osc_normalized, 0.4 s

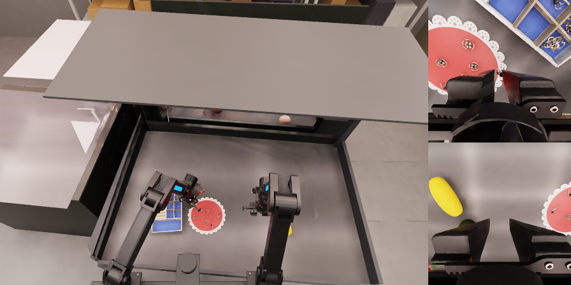R 298 -289 195, -2 0 -100, 1 100 0, 29. L 408 37 59, 12 -16 -98, 76 64 -1, 11. Camera -93 -47 1344, 57 -2 -82, -1 -100 2

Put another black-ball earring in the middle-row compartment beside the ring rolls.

[0.000, 0.000, 0.000, 0.000, 0.000, 0.000, 0.27, -0.055, 0.586, -0.035, 0.057, 0.042, 0.002, 0.87]
